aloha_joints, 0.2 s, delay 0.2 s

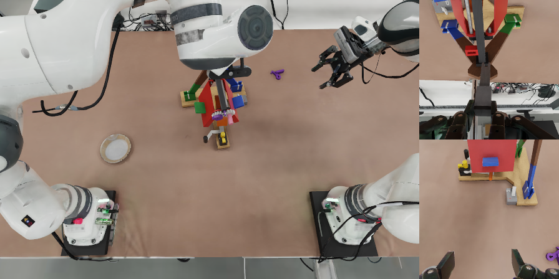R joints 52 -21 -47 -140 19 124 -103, 437 -381 279, -6 49 -87, 98 18 3, 73. L joints -41 17 -25 -90 51 109 93, 471 -1 411, 64 15 -75, -17 98 5, 22. Camera -53 19 934, 35 1 -94, 0 -100 -1
[-0.717, 0.291, -0.440, -1.569, 0.888, 1.896, 1.624, 0.26, 0.913, -0.363, -0.814, -2.439, 0.332, 2.157, -1.794, 0.85]

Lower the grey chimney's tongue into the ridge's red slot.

[-0.748, 0.332, -0.424, -1.581, 1.008, 1.950, 1.518, 0.00, 0.913, -0.363, -0.814, -2.439, 0.332, 2.157, -1.794, 0.85]
